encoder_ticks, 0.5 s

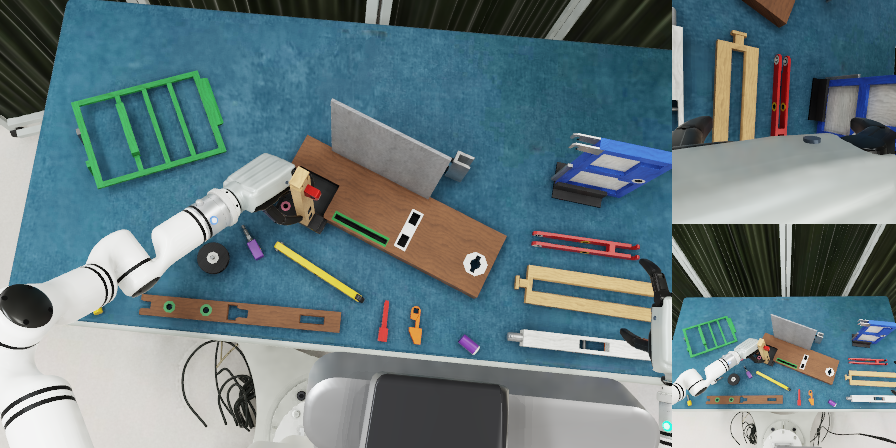R joints 4 -65 2 -92 -88 88 -3, 335 -416 195, 51 30 -81, 84 2 54, 103, tips -7 43 132, -7 162 139, -15 90 84, -33 89 79, -52 94 76. L joints -50 -87 -9 -67 96 34 -43, 443 93 91, -27 -65 -71, 93 -38 -1, 28, tips -7 68 135, -5 119 142, 6 84 87, 23 85 82, 42 91 79. Camera 202 15 1118, 21 2 -98, 10 -99 0
2089,1312,2072,996,1042,3048,2009,103,-7,43,132,-7,162,139,-15,90,84,-33,89,79,-52,94,76,1476,1055,1946,1288,3141,2430,1559,28,-7,68,135,-5,119,142,6,84,87,23,85,82,42,91,79

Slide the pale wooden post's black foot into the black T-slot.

2089,1312,2072,996,1042,3048,2009,102,-7,43,132,-7,162,139,-15,90,84,-33,89,79,-52,94,76,1460,1045,1951,1317,3150,2430,1528,0,-7,68,135,-5,119,142,6,84,87,23,85,82,42,91,79
